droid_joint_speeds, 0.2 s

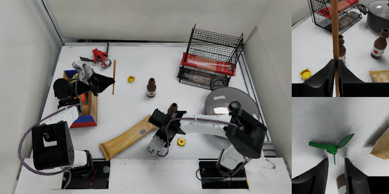R joints 61 94 51 -37 0 -83, 175 -60 16, 8 15 -99, 58 79 17, 23. L joints 9 79 35 64 75 -18, 325 189 245, 40 -91 9, -92 -40 0, 6. Camera -155 46 951, 49 -1 -87, 0 -100 1

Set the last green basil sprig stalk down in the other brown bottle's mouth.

[0.01, -0.08, 0.11, -0.20, 0.00, 0.01, 0.73, 0.00, 0.00, 0.00, 0.00, 0.00, 0.00, 1.00]
